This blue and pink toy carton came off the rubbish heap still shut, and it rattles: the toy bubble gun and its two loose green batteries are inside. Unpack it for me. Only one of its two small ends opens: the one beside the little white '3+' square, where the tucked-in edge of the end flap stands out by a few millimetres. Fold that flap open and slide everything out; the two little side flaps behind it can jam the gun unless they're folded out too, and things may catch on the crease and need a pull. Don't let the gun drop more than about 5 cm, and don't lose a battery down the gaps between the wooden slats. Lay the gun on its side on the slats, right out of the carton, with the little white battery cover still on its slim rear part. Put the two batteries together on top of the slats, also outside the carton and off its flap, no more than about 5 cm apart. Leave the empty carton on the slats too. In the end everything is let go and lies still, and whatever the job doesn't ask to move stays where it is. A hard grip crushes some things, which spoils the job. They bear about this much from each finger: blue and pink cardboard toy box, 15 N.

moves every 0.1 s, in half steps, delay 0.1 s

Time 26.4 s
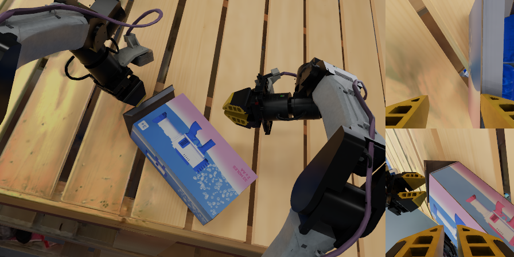C559 R561652344423561518553577464011 L512668352562578490559446440046

R505506512494500525495 L477540488497504514500
R503498506496500521500 L478532482493506511500
R502492504496500519496 L471522477491504507500
R502490500497500514500 L471514469488504505500
R504490502497500514500 L470510465488504505500
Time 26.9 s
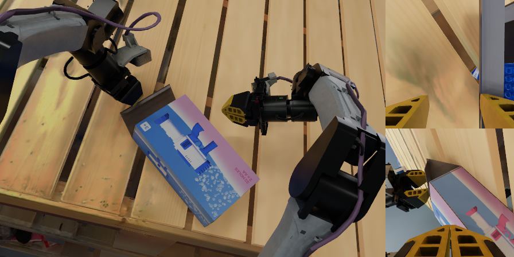C559 R562656346417554516545581462000 L510670354559580493560450437046

R504494500495502513500 L472504465488502503500
R504494500495502513500 L479494468490502501500
R504494498497502510500 L483486470492502499500
R506494499497502510500 L483480470494502497500
R506494499497502510500 L485476471495502494500
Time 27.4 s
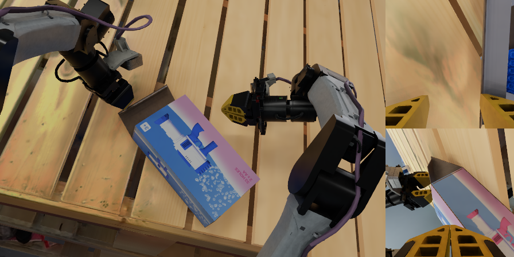C559 R562656347416551516542582461000 L505673352558581489561448440046

R506494499497500510500 L489472475497502494500
R506492497497500508500 L496468480499504494500
R504490498497500508500 L500470484499504494500
R504488496497502508500 L503470486
R504490496497502506500 L503470488
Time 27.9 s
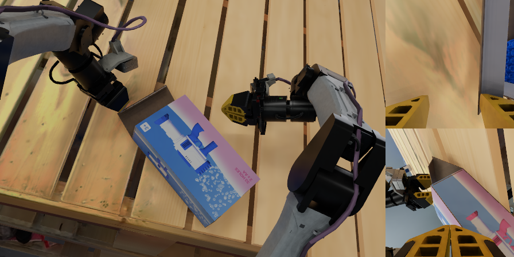C559 R562657348415550516541583461000 L503673350558580486560447441046

R504492496497502506500 L503470488
R502496498 L503474490
L501484492
L501498494
L500506496
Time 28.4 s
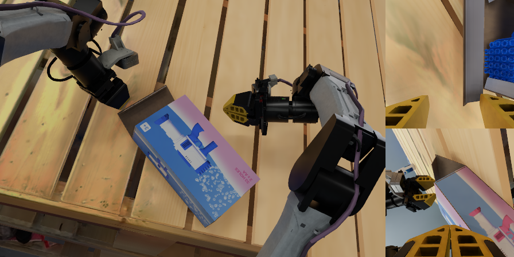C559 R562656347413547516538583459000 L503669349560579487559446440046

L500508498
L500506500
L500506500
L500506500
L500506500
L500506500
L500506500
L500506500
L500506500
L500506500
L500506500
L500506500
L500504500
L500506500
L500504500
L500504500
hold
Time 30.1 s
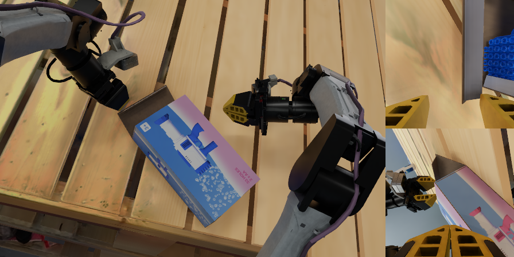C559 R562656347413547516538583459000 L503669348560579486559445440046

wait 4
L512488501
L526476501
L540474500
L554476495
L559482490498500500500
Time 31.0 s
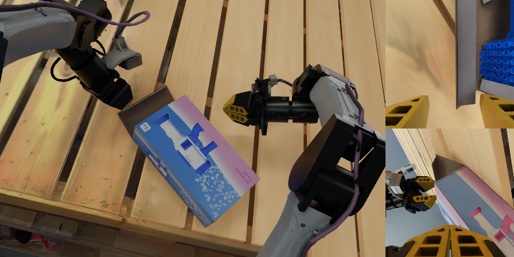C559 R562656347413547516538583460000 L506668348560579486558445440046

L557486490
L536498500498496500500
L515510507496496500500
L501522512
L499530512500496502500
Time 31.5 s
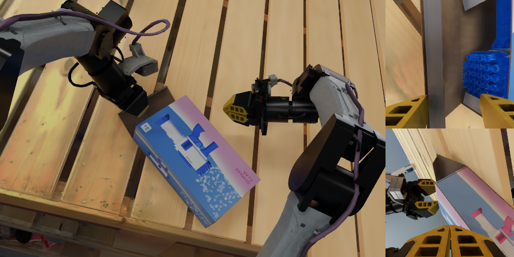C559 R562656347413547516538583460000 L513668345559579483557444440046

L501530510504498504500
L501530506509498505500
L503524506509498507500
L503522506511498509500
L489500515515498507500
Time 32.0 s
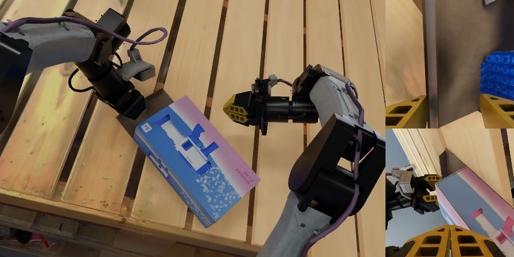C559 R562656347413547516538583459000 L513674346558580485559447439046

L472482521516496502500
L455460513528492497500
L444442502542488494500
L439424492553486489500
L454408499563486484500
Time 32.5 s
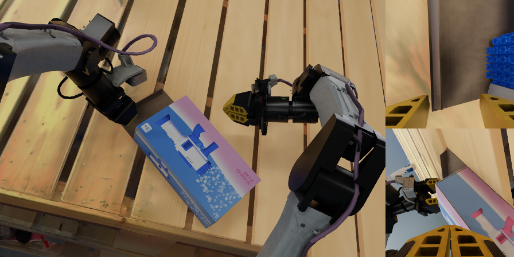C559 R562656347413547516538583459000 L507674342558581493560452436045

L474402499568486479508
L483406492570484479508
L496418476566484479513
L507424469564482479509
L518432482552486483505
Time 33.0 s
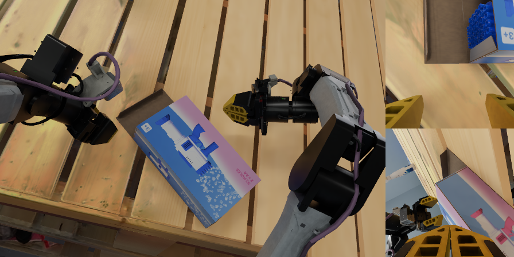C559 R562656347413547516538583459000 L499664331564574521561469427058

L531436485550484481511
L541442486550480479511
L542450476546480479507
L552450477544480479512
L559444490546476475511
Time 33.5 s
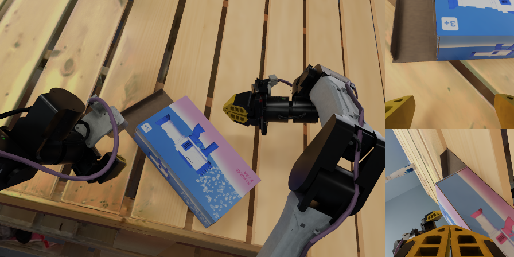C559 R562656347413547516538583459000 L505662317567564537559482422074

L563446490546476475506
L546448501538476474500
L537450510534474476512
L531452513530476477512
L531454509526478477507
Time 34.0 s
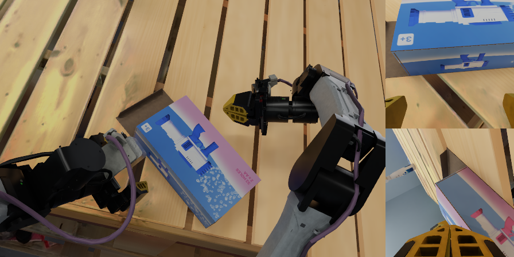C559 R562656347413547516538583459000 L515662310569553549561494421090

L528458503522482478500
L523458508520482478500
L519458510518482480500
L515460509516484480500
L515460509514486480500
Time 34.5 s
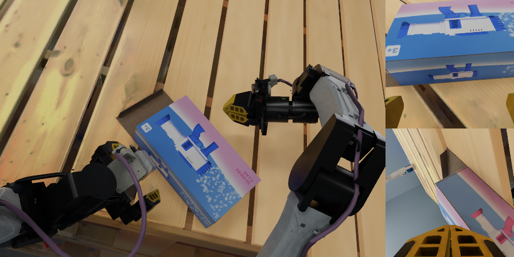C559 R562656347413547516538583459000 L520661307569546556563500423093

L515462507512486481500
L515466505512488483500
L511466507510488483500
L507466511508490483500
L503464514507490485500
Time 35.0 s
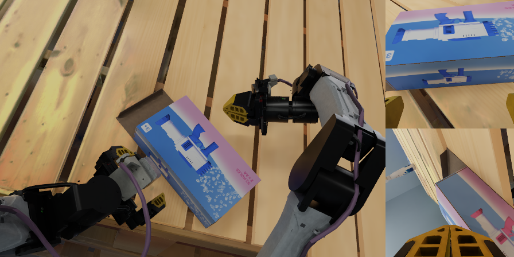C559 R562656347413547516538583459000 L522661305569542559565502424093

L501466512507490485500
L501468512505490487500
L501468510505492485500
L503472508503494488500
L503476506503496490500
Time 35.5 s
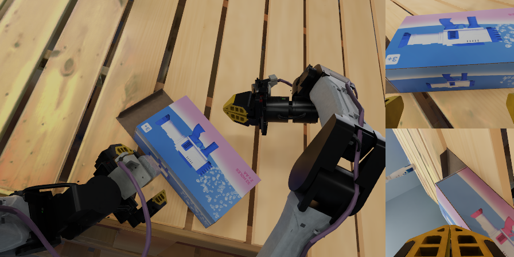C559 R562656347413547516538583459000 L522659306568539562567502426093

L502482504503498492500
L502486500
L502492500
hold
hold
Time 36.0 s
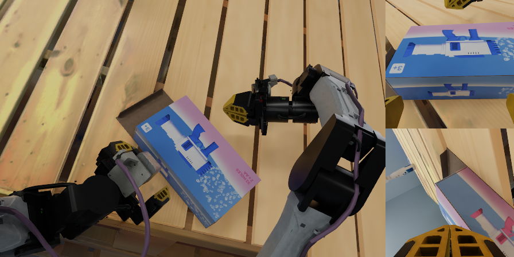C559 R562656347413547516538583459000 L523656307569534564568500427093

L498506498
L498506498
L500504498
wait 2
R500518496 L502522502
R499538492500502500500 L502542504
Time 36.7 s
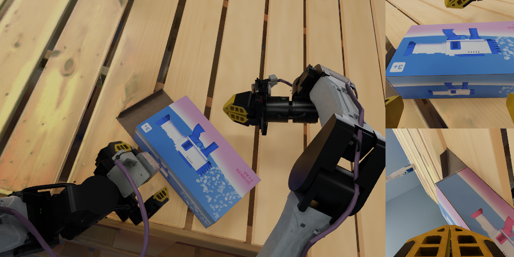C559 R562656347413547516538583459000 L522656307569534564568500427093

R497554488 L503564506
R499558490504504498500 L501570506
R497550494506504497500 L509554507500504498500
R498544496508504497500 L515538513501504494500
R494524497510504497500 L522520520503504492500
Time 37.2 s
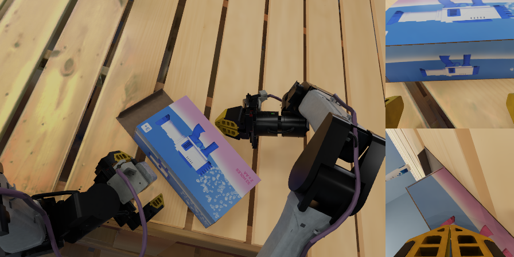C559 R561667343413547515536582456000 L522670307568539562567501426093

R487508495510502497500 L527508525503502492500
R488494497510502497500 L531494525505502493500
R490478501512502497500 L530490523504502496500
R486478499510500497500 L524500522
R484476500510500497500 L518508520
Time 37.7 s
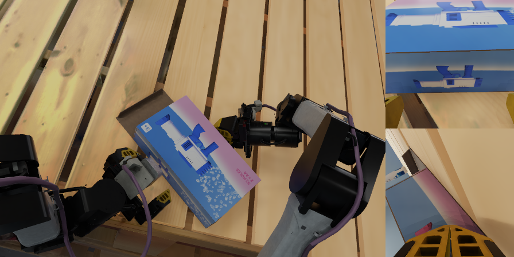C559 R559672340413547517536582455000 L527669310570534563567498426093

R488476501510500497500 L512518515501502506500
R486476497504498500500 L507516511501502506500
R483478494500498502500 L505512510500502504500
R483478494 L507506509
R481478488496496502500 L509500511502502500500
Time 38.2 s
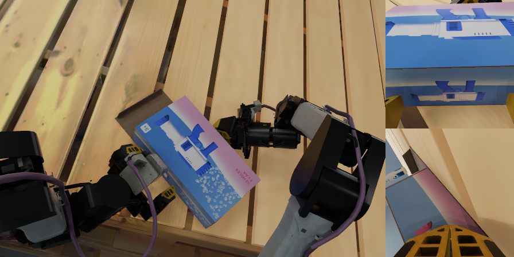C559 R559672340414548518536582456000 L528669312570533563567498426093

R478478484494496505500 L511496511504502498500
R478478484494496505500 L509496511
R480478486494498505500 L507498509
R480478486494498505500 L507498509
R480478486494498505500 L507498509
R480478486494498505500 L507498509
R480478486494496505500 L507498509
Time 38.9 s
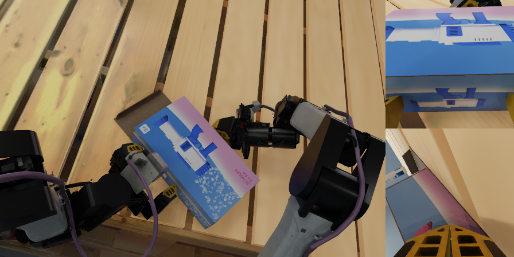C559 R558672339414548517536582456000 L529669312570532563567498426093

R482478486494496505500 L507498509
R482480486494498505500 L507498509
R480480486495498507500 L507498507
R480480486495498507500 L507498507
R480482486493498507500 L507498507
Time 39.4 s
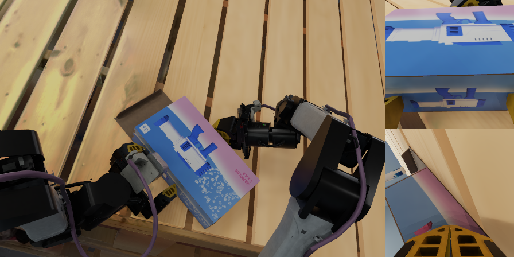C559 R558672339414549518537582456000 L529669312571532563567498426093

R480482486493498507500 L507498507
R480482486493498507500 L507498507
R477488476485498510500 L513472513505498489500
R473492469479496510500 L522446516508498481500
R466476467479496510500 L515436513508498477500
R462458464481496508500 L509426509508498475500
R450446459478496504500 L494418505503498470500
R439436454476496502500 L482412500496498464500
R431436453474496501500 L476412498492498459500
R429444453472496501500 L474414499488498459500
